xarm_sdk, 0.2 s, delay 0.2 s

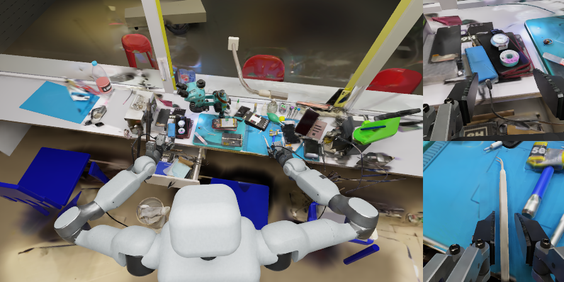R 606 -371 8, 76 14 -64, 19 -98 0, 23. L 630 219 111, 83 -24 -50, -27 -96 1, 56. Camera -107 -18 1215, 54 0 -84, -3 -100 -2
right.set_servo_cartesian([605.9, -370.8, 7.6, 179.6, -50.3, 11.1])
right.set_gripper_position(197)
left.set_servo_cartesian([629.7, 219.1, 111.4, 179.0, -59.7, -14.7])
left.set_gripper_position(474)

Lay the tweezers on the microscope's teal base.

right.set_servo_cartesian([606.9, -370.0, 0.4, 179.7, -49.9, 10.9])
right.set_gripper_position(0)
left.set_servo_cartesian([629.7, 219.1, 111.4, 179.0, -59.7, -14.8])
left.set_gripper_position(483)
